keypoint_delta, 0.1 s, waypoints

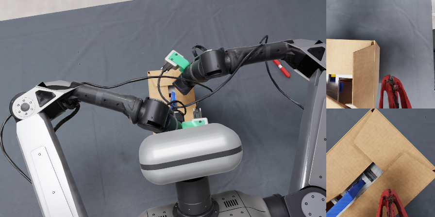R 59 1042 497, -31 92 24, 63 1 78, 0. L 61 1027 310, 39 92 4, 10 0 -99, 0. Camera 1287, 0 93 37, 100 0 0

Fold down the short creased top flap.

R519489509500500502500500502 L499503506497502501497502501
